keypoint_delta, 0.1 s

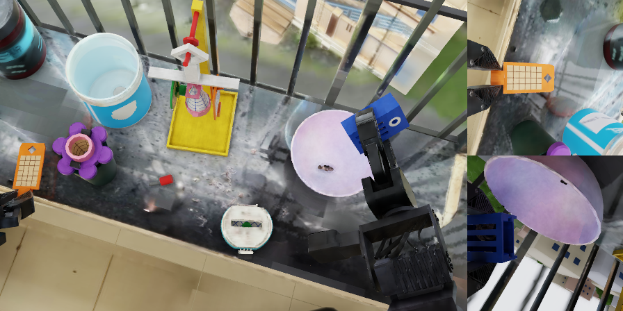R 217 768 282, -3 35 94, -51 -81 29, 56. L -351 841 178, 10 88 47, 99 -10 -4, 19. Camera 891, 0 96 29, 100 0 0

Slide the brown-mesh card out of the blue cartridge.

R496510498489458514527527489 L507507527467504499505498498
